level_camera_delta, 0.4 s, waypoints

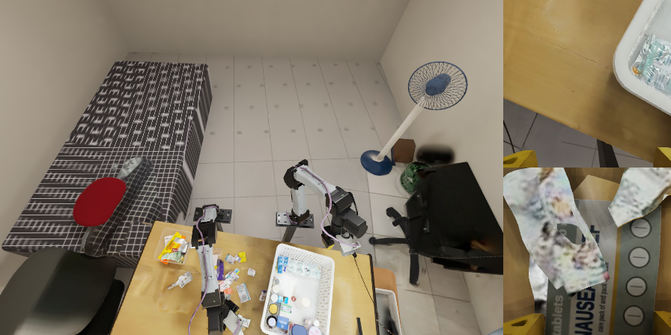R -90 1260 4, 36 90 -25, -58 1 -81, 51. L 351 1004 263, 11 91 -41, -96 -1 -28, 54. Camera 1269, 0 84 54, 100 0 0

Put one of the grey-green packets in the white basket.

R519376568496481508498 L500501500500500500501
